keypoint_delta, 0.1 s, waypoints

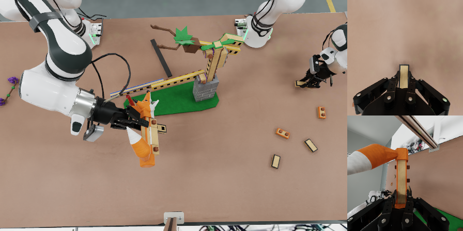R -118 670 209, 79 60 -14, -61 78 -14, 31. L 684 1006 550, -25 97 3, 16 1 99, 31. Camera 1046, -2 94 34, 100 2 0

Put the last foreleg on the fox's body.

R500499499480526497518478505 L443452479493499472503501533
